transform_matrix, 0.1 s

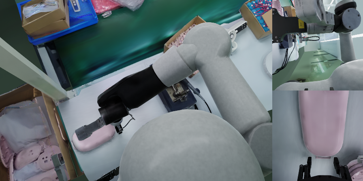R 258 78 31, -1 7 -100, 100 3 -1, 53. L 89 134 180, 11 -99 10, -6 9 99, 50. Camera 123 47 1084, 21 -9 -97, -41 -91 0
right matrix: -0.033 0.999 -0.008 0.258 0.997 0.034 0.073 0.078 0.073 -0.005 -0.997 0.031; gripper: 0.053
left matrix: 0.992 -0.056 0.113 0.089 0.118 0.094 -0.989 0.134 0.044 0.994 0.100 0.180; gripper: 0.050

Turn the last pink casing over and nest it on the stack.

right matrix: -0.033 0.999 -0.003 0.260 0.997 0.033 0.066 0.077 0.066 -0.001 -0.998 0.019; gripper: 0.052
left matrix: 0.992 -0.055 0.113 0.089 0.118 0.094 -0.989 0.134 0.044 0.994 0.100 0.180; gripper: 0.051
